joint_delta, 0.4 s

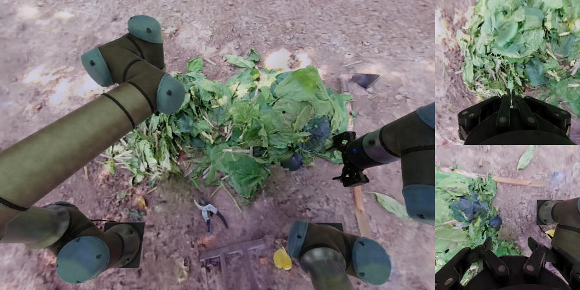R joints 76 -126 125 -90 -90 -104, 269 -341 502, 0 0 -100, -100 0 0, 88. L joints 55 -79 95 -91 -86 -208, 487 259 451, -16 20 -97, -13 -98 -18, 5. Camera 141 23 1041, 34 0 -94, 0 -100 0

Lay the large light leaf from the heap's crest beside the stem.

R500500500500500500499 L348452575439607494495
